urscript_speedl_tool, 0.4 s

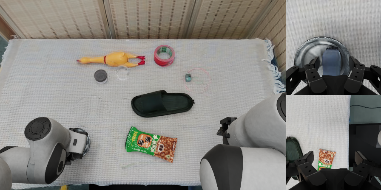R 230 592 99, 1 100 1, -5 1 -100, 85. L -282 852 143, -1 100 0, -14 0 -99, 62. Camera 893, 0 91 42, 100 0 0

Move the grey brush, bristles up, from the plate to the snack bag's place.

speedl(in_tool([0.000, 0.000, 0.000, 0.00, 0.00, 0.00]), a=5) # right
rq_move(0) # right
speedl(in_tool([-0.001, 0.000, -0.001, 0.01, 0.02, -0.01]), a=5) # left
rq_move(189) # left
